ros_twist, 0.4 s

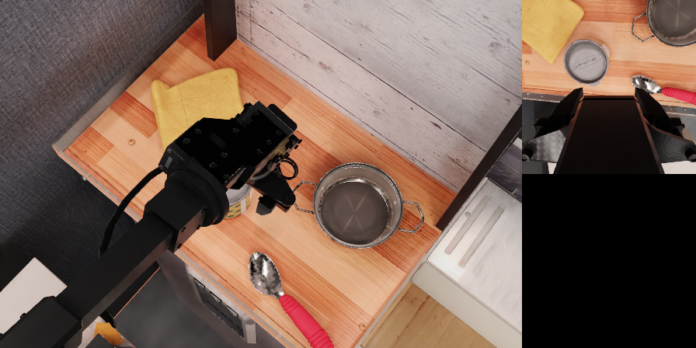R 258 28 148, 1 12 -99, 3 -99 -11, 50. Camera 88 -131 777, 28 23 -93, 63 -78 0

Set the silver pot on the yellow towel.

twist: {linear: {x: 0.051, y: -0.102, z: -0.040}, angular: {x: -0.05, y: 0.04, z: -0.39}}
gripper: {position: 0.045}
